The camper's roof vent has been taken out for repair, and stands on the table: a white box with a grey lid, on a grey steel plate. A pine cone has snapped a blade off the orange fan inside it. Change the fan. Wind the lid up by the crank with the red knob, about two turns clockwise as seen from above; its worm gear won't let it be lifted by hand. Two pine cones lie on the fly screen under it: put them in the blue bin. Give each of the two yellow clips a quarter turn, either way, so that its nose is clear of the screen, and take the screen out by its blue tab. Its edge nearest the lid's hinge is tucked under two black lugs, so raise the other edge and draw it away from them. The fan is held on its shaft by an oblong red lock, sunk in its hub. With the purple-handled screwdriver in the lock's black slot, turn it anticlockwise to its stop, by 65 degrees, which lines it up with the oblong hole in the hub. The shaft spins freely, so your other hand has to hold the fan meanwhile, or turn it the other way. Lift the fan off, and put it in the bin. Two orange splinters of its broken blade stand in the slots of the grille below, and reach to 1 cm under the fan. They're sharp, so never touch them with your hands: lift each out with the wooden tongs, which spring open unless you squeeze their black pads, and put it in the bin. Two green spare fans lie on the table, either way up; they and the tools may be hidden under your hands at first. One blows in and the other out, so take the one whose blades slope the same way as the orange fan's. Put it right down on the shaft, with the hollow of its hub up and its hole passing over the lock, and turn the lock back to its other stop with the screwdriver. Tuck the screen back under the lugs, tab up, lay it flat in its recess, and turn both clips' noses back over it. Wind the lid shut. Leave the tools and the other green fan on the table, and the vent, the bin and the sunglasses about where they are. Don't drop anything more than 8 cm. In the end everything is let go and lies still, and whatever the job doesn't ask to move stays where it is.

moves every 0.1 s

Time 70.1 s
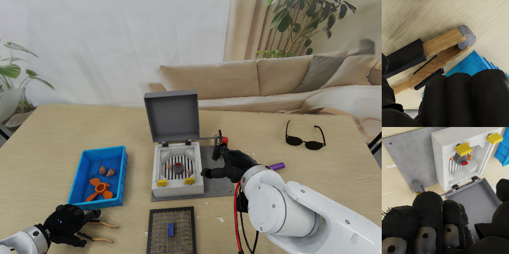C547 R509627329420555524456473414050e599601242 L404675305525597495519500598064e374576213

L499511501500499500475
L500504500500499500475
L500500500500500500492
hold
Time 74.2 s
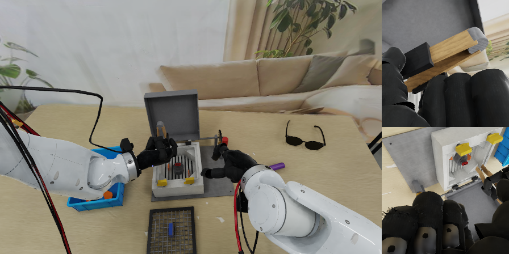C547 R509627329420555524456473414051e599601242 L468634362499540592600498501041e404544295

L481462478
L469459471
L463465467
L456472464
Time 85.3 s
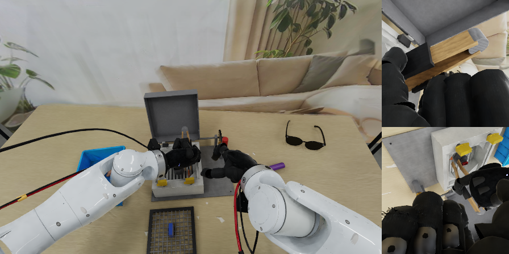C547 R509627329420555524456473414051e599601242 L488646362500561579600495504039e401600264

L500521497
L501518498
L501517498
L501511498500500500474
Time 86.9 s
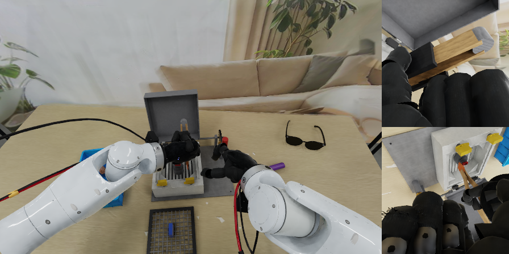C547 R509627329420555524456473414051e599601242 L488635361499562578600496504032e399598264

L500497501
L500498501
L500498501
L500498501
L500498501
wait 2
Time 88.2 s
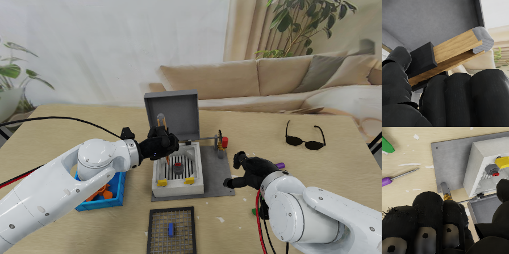C547 R524634325433571521453481414051e608589239 L470630362495559580600496509032e389592259

R558525485498497476500 L438485499503496500490
R558526484497497477500 L437488500502495501490
R558525485498497477500e512472488 L438493500502495501490
R560526484498498477500e509477488 L437496500503495501490
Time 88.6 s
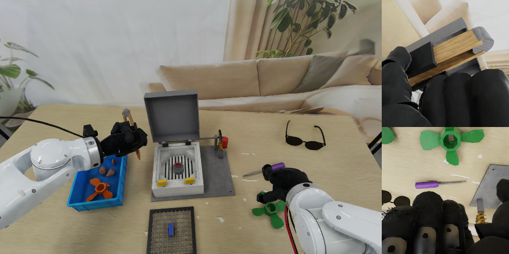C547 R551645319464592517453497412051e615575235 L442623363489555583599495516032e377581249

R535518489498499487500 L435505500502495501490
R511507495498500496500 L434509501502495501490
L433514501502494501490
L433517500502494501490
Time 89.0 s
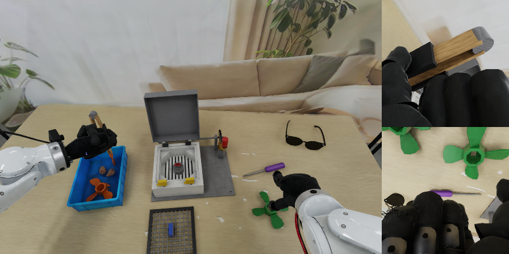C547 R557648317471595514453499412051e616572234 L416625364483551584597495523032e372576244

L434520499501494501490
L433521500502494502490
L451531500501496502490
L470541499
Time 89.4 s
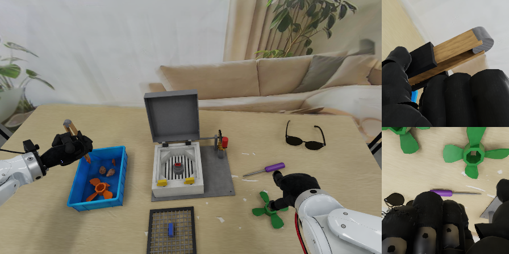C547 R557648317471595515453499412051e616572234 L394635365477548585596496528032e373577244

L489542499
L494538500
L499523500500499500514
L499509499500499500512
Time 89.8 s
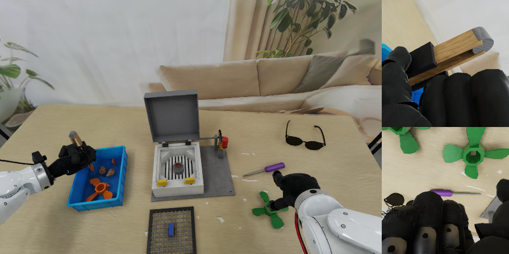C547 R557648317471595515453499412051e616572234 L392646365476549584596496529035e378584247

L499501500500500500507
hold
hold
hold
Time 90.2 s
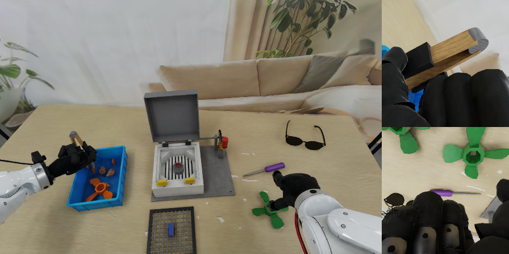C547 R557648317471595515453499412051e616574234 L392646365476549584596496529039e377583247

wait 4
R501519500498500494500 L501476498500499499500
R502537501495500489500 L503453497499499498500
R500548498492500488500 L515461485493494492500
R501546500492500488500 L530484472487489486500
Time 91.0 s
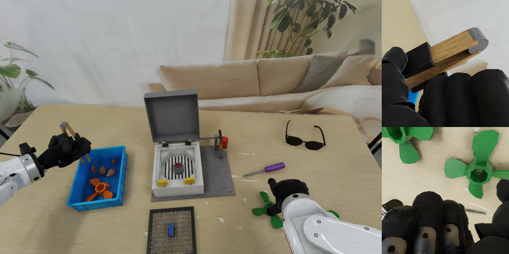C547 R558660317484598509454501411051e612583237 L392633364474553580593491536039e372575242

R500538500494500492500 L544505458481487481500
R500529501497500495500e485525497 L547510454479485478500
R501524500e488521490 L550514449477484475500
R501523497 L551515447475482474500
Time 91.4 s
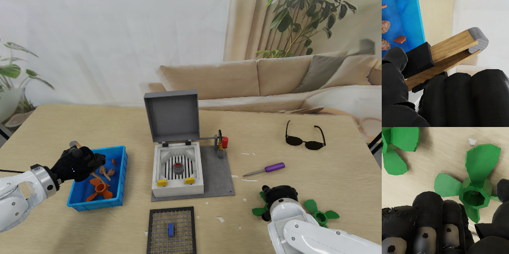C547 R557673317492600504454500411051e606593238 L411637343482585549572477566039e367564234

R502513498500500500469 L546518447476483476500
R502505499500500500469 L540519447477484476500
R502501499499500500490 L527524451480485479500
R502501500499500500490e497506490 L518526455482486482500
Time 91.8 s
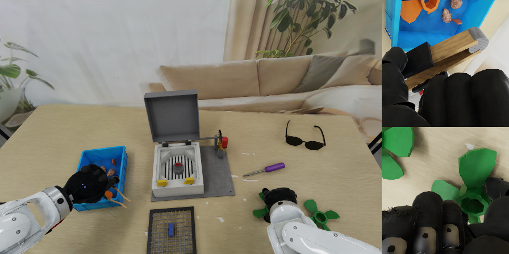C547 R557675317492600504454500411035e605594238 L424646323506598518546482587039e366560231

R502501500500500500490e496508488 L505531459484488485500
R501501499 L496534462487491487500
R501488499 L486542461487490488500
R501476499 L480548458487490488500
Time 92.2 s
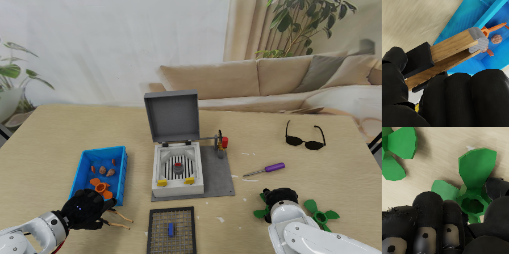C547 R558673316492600503454498411035e605595235 L422660308525597501529491595039e367562228

R500467503 L485547469490493493500
R500465504e504495492 L489545482494496497500
R501477504e500502489 L496532494498498498500
R501492502 L496523498
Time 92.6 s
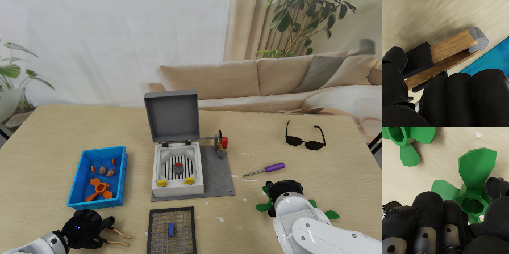C547 R558663317491600504454499411035e607592234 L419676302530595496523497597039e369571224

L499510501500500500525
L500504500500500500525
R501499501 L500501499500501500511
R501499501
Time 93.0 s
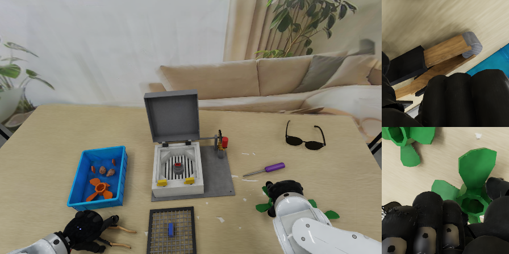C547 R558663317492600504454500411035e607592234 L419677302530595496523497597062e370573224

hold
hold
hold
L500485500
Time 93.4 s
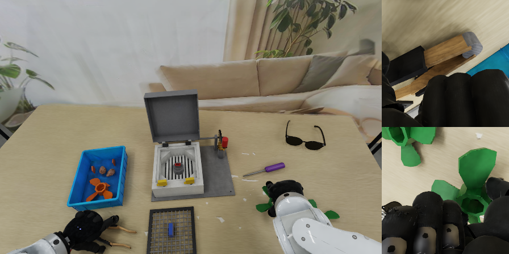C547 R558663317492600504454500411035e607593233 L419677302530595496524497597062e370573224

L500470500
L502463500
Re496507493 L503464498
Re496507493 L504478498
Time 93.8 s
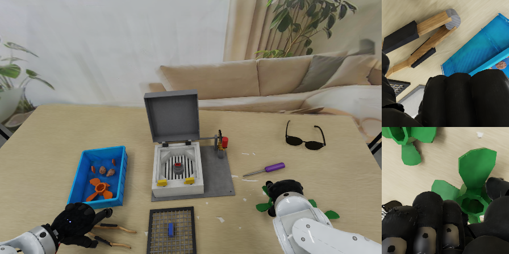C547 R558663317492600504454500411035e606594232 L418663302530595496524497597062e366558228

L504493498
L502501497
hold
hold
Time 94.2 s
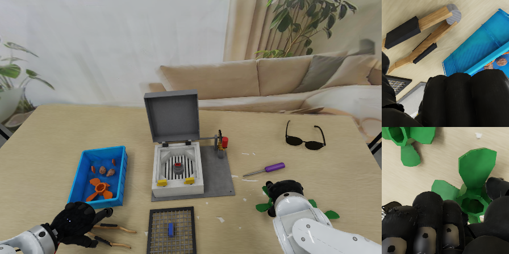C547 R558663317492600504454500411035e606594232 L419662302530595496524497597062e366556229

hold
hold
hold
hold
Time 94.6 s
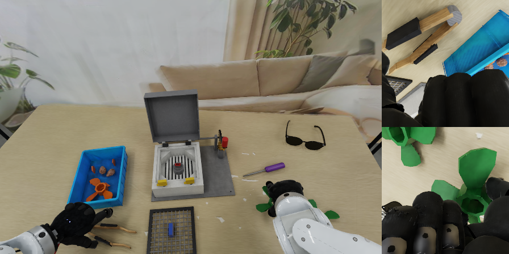C547 R558663317492600504454500411035e605595232 L419662302530595496524497597062e366556229

R480490511500491500490
R459480521499481500490
R449472528501477501490
R449472529501477502490
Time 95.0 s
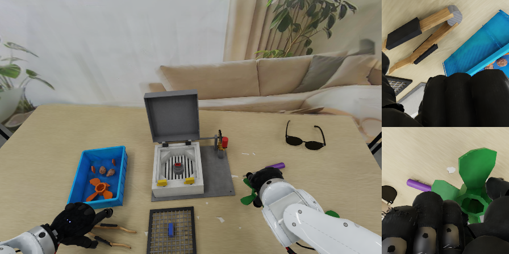C547 R545657323492600501475498403035e603598237 L419662302530595496524497597062e366557229

R448472529501477502490
R449472530501477501490
R443471533501474501490
R438470536501472501490
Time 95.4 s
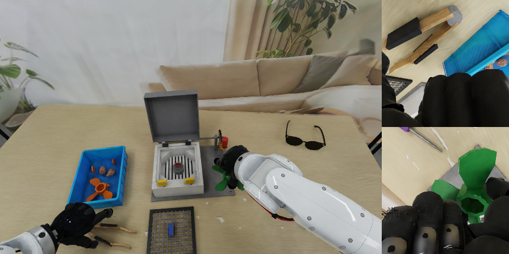C547 R519645336490599496517497401035e593602253 L419662302530595496524497597062e366557229

R440475536501473501490
R445481534501475501490
R453491529501479500490
R458497526501482500490
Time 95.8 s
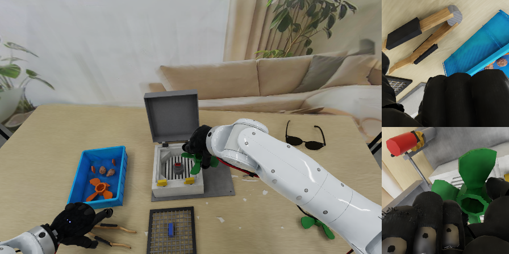C547 R498639348491599494550499413035e580601270 L419662302530595496524497597062e366557229

R464508521500484500490
R468514519499485501490
R466526521499484500490
R461534524500482500490
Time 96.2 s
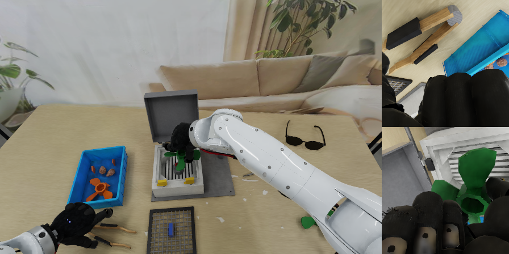C547 R482646356492599492570500429035e569599279 L419662302530595496524497597062e366557229

R476523514499489499490
R496509505
R502500503
hold
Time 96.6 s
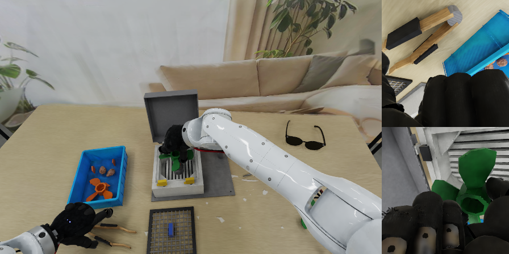C547 R479650359493599490574499433035e562597283 L419662302530595496524497597062e366557229

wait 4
R499507500
R499513500501501500490
R500515500
R499513498
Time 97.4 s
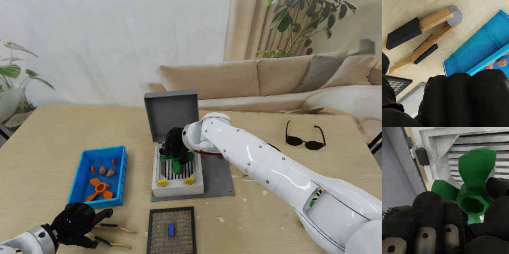C547 R479654359493599491574499432035e561598283 L419662302530595496524497597062e366557229

R499510499
R500509499
R500509500
R500509500
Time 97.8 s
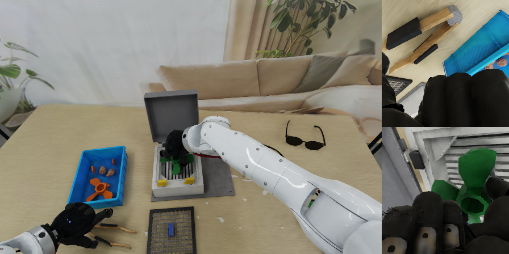C547 R478657359493599491574499432035e561598283 L419662302530595496524497597062e366557229

R500509499
R501507499
R500503499
hold
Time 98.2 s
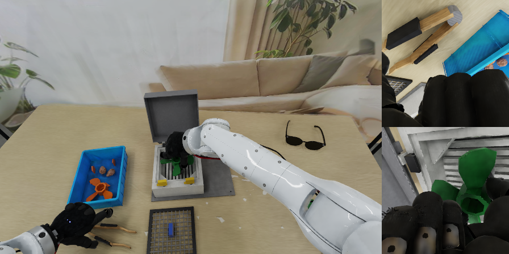C547 R478659359493599491574499432035e560599283 L419662302530595496524497597062e366557229

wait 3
R500504500
R500507500
R501506500
R501506499
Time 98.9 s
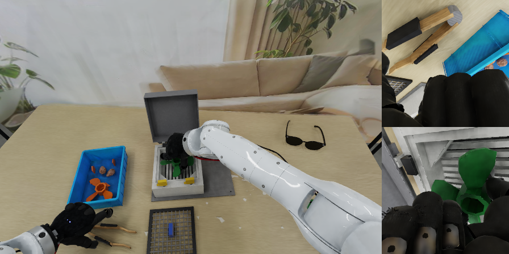C547 R478661359493599491573499432035e560599282 L419662302530595496524497597062e366557229

R500506500
R500506499
R500506500
R500507500
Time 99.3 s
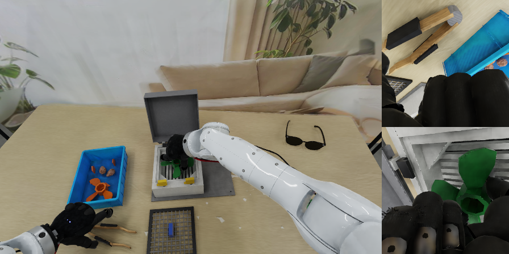C547 R478663359493599492574499432035e559599282 L419662302530595496524497597062e366557229

R501506500
R501506499
R500507500
R500507499
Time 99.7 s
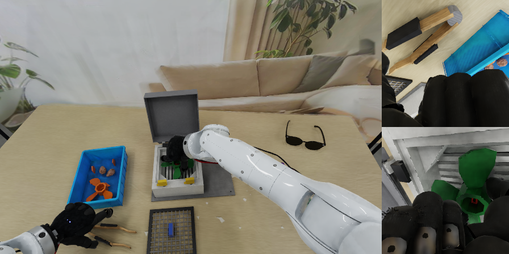C547 R478665359493599492574500432035e558600282 L419662302530595496524497597062e366557229

R501504499
R500500500
hold
hold
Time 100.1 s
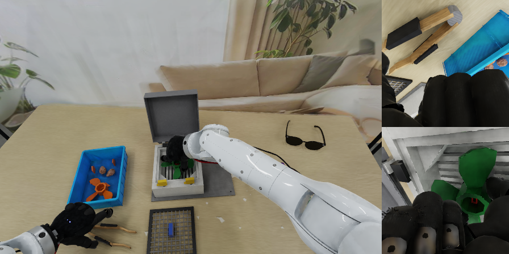C547 R478665359493599491573499432035e558600282 L419662302530595496524497597062e366557229

hold
hold
R500500500500500500523
R500500500500500500523
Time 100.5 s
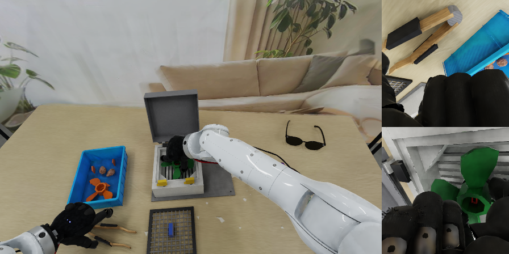C547 R478665359493599491573499432044e558600282 L419662302530595496524497597062e366557229

R500500500500500500512
hold
hold
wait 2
R500491500
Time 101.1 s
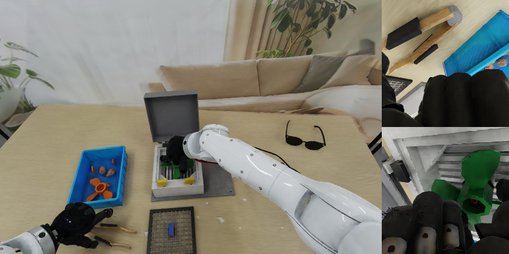C547 R478665359493599491573499432051e559599282 L419662302530595496524497597062e366557229

R500481500
R504469500
R508463500501501501500
R530468494500505503500
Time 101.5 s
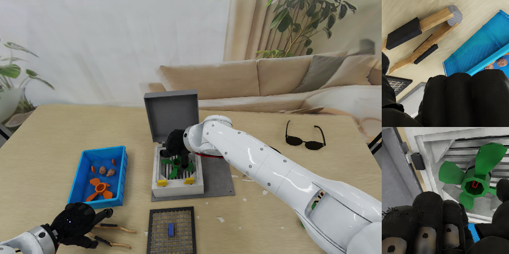C547 R481653357492599491572499431051e565599281 L419662302530595496524497597062e366557229

R548475486499509504500
R561484483499511502500
R559484480499510503500
R558487483499510503496
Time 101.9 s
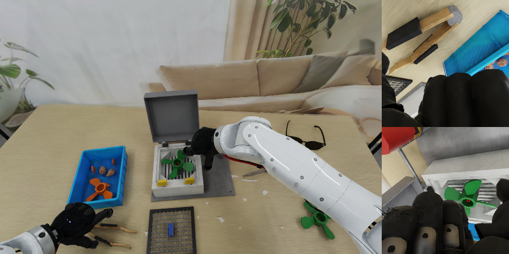C547 R503646350486599490562501421051e584599269 L419662302530595496524497597062e366557229

R558492487499510503500
R557499491498510503500
R558504495498510502500
R558511500498510502500
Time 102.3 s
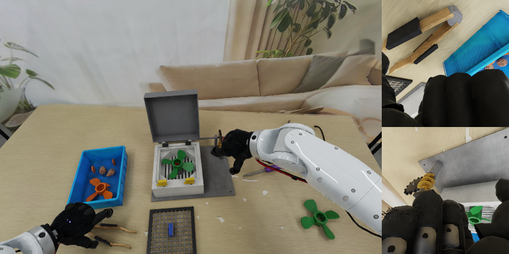C547 R523646347481598490551501414050e597595259 L419662302530595496524497597062e366557229

R557516504499510503500
R559524509498511502500
R559529513498511502500
R558532515498510502495
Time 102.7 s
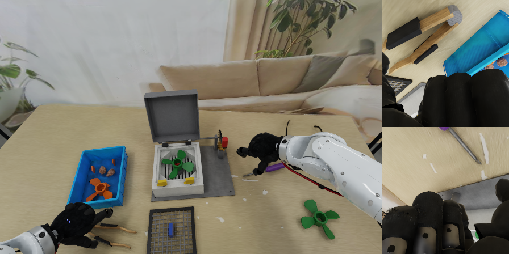C547 R547655351475596492538502407048e602592252 L419662302530595496524497597062e366557229

R558534516497510502495
R557534517497511502500
R555532518498511502500
R534518511499506501500
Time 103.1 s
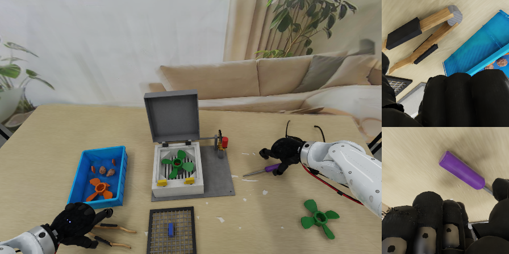C547 R568668356471595492525499403045e601594254 L419662302530595496524497597062e366557229

R513505504
R499498502
hold
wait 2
R500509501501502500500
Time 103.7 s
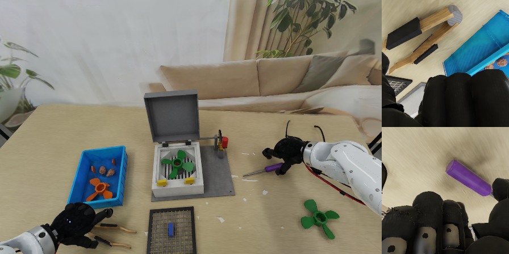C547 R570669358471595493524500403045e600594255 L419662302530595496524497597063e366557229

R500519501501504500500
R500522498
R500518498
R501510499499501500463
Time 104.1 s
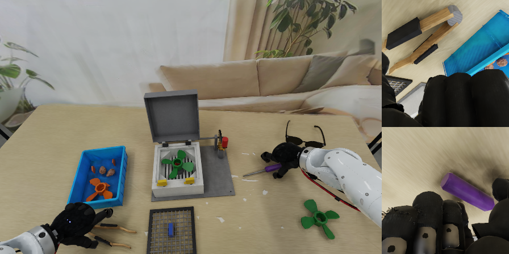C547 R569676358470595494521500402031e597597256 L419662302530595496524497597063e366557229

R501503500499500500463
R502502499500500500489
R502502499500500500493
R501502499500501500493
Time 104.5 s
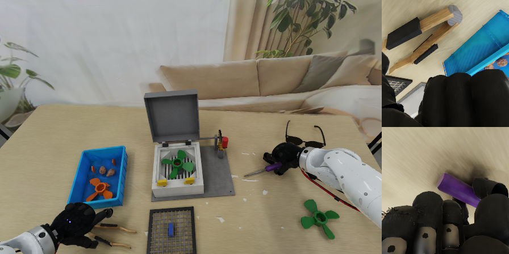C547 R570676358470595494521501402018e597597256 L419662302530595496524497597063e366557229

R502502499499501499493
R501482499
R501461499
R500466503
